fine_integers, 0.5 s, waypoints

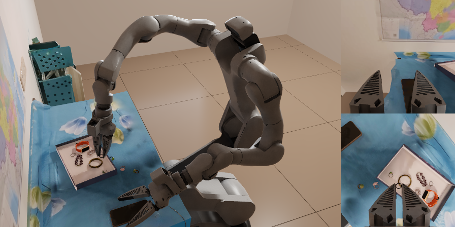R 447 -38 68, 15 5 -99, 77 -64 8, 20. L 423 336 95, 93 0 -38, 0 -100 0, 119. Base. Camera 525 1131 1060, -27 -78 -56, -95 33 0
44705,-3757,6754,28166,13300,2549,1981,42347,33598,9541,-26043,-55,-17514,11881,0,0,0

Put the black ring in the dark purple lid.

47196,-2472,6149,27813,13676,3362,1628,42343,33599,9551,-26046,-74,-17484,11884,-18,-6,2
